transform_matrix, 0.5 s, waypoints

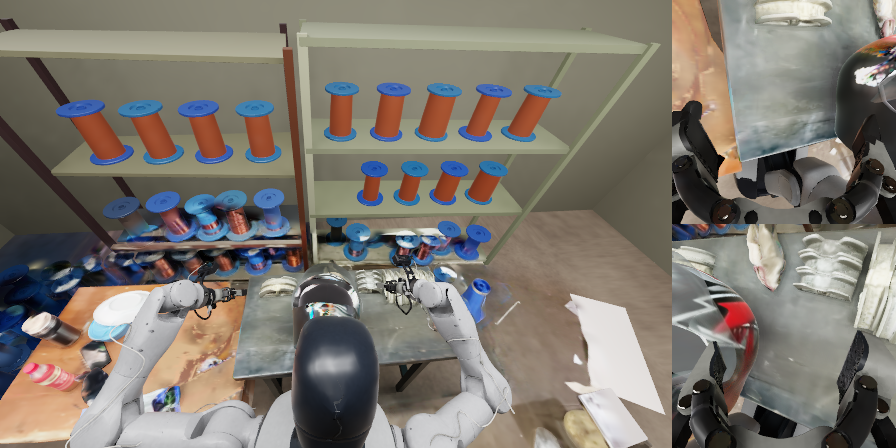R 500 -208 237, 54 49 -69, 31 -87 -38, 101. L 400 382 253, 48 -29 -83, 12 -91 39, 116. Camera -47 -3 1123, 70 1 -71, 5 -100 3
right matrix: 0.785 0.311 0.537 0.500 0.009 -0.871 0.491 -0.208 0.620 -0.380 -0.686 0.237; gripper: 0.101
left matrix: 0.870 0.124 0.477 0.400 0.287 -0.914 -0.287 0.382 0.400 0.387 -0.831 0.253; gripper: 0.116

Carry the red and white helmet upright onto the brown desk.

right matrix: 0.902 0.332 0.277 0.454 0.026 -0.682 0.731 -0.185 0.432 -0.652 -0.624 0.227; gripper: 0.100
left matrix: 0.789 0.574 0.219 0.437 0.610 -0.691 -0.387 0.335 -0.070 0.439 -0.896 0.242
